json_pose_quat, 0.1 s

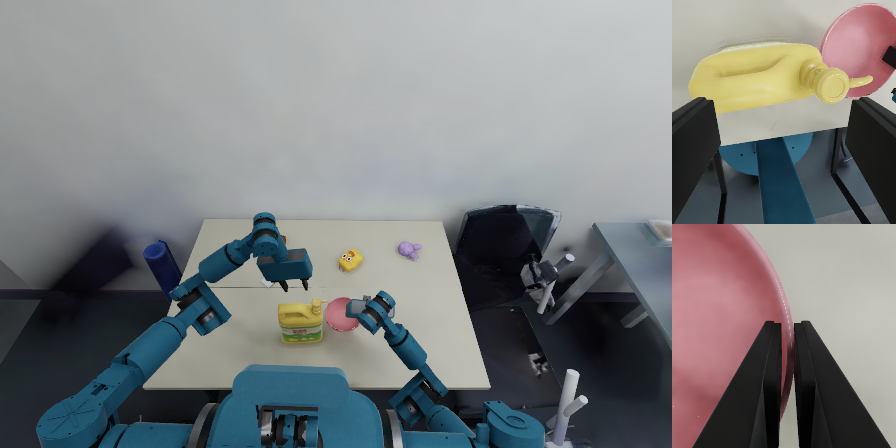R 493 -158 129, 34 14 -93, 0 -99 -15, 5. L 487 64 311, 0 -21 -98, -1 -98 21, 58. Camera -121 -49 1255, 68 -1 -73, 2 -100 3
{"right": {"position": [0.493, -0.158, 0.129], "rotation": [0.072, -0.982, 0.011, -0.172], "gripper": 0.005}, "left": {"position": [0.487, 0.064, 0.311], "rotation": [0.107, 0.994, -0.005, 0.003], "gripper": 0.058}}

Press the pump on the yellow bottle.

{"right": {"gripper": 0.000}, "left": {"position": [0.488, 0.067, 0.313], "rotation": [0.107, 0.994, -0.005, 0.004], "gripper": 0.072}}
